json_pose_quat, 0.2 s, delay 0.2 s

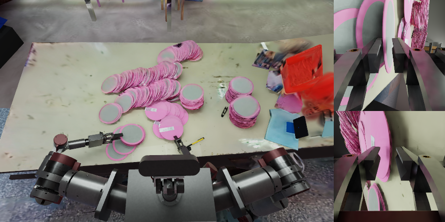R 368 -48 37, 84 32 -44, -42 -14 -90, 23. L 392 318 62, 35 -84 -40, 16 -37 92, 15. Camera -160 1 1267, 52 1 -85, -2 -100 -2
{"right": {"position": [0.368, -0.048, 0.037], "rotation": [0.437, -0.695, 0.488, -0.296], "gripper": 0.023}, "left": {"position": [0.392, 0.318, 0.062], "rotation": [0.536, 0.820, 0.169, 0.106], "gripper": 0.015}}

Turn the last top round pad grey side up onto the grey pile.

{"right": {"position": [0.370, -0.050, 0.037], "rotation": [0.435, -0.696, 0.486, -0.299], "gripper": 0.000}, "left": {"position": [0.385, 0.334, 0.047], "rotation": [0.452, 0.871, 0.172, 0.089], "gripper": 0.016}}
